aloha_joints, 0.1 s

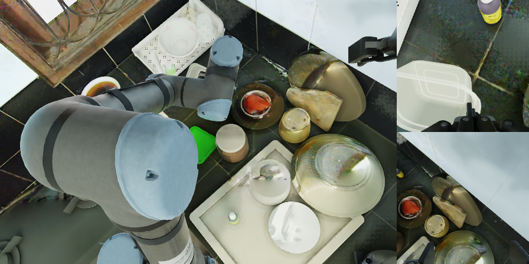R joints -42 -54 -110 -89 72 45, 362 -226 419, 42 0 -91, 0 -100 0, 88. L joints -101 -110 -117 -29 107 9, 548 146 64, 27 25 -93, -27 -91 -32, 3. Camera 11 -17 887, 41 22 -89, 8 -97 -21
[-1.756, -1.922, -2.046, -0.514, 1.872, 0.164, 0.03, -0.732, -0.950, -1.914, -1.548, 1.252, 0.793, 1.00]

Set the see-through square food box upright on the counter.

[-1.787, -1.984, -1.849, -0.967, 1.952, 0.442, 0.00, -0.732, -0.950, -1.914, -1.548, 1.252, 0.793, 1.00]
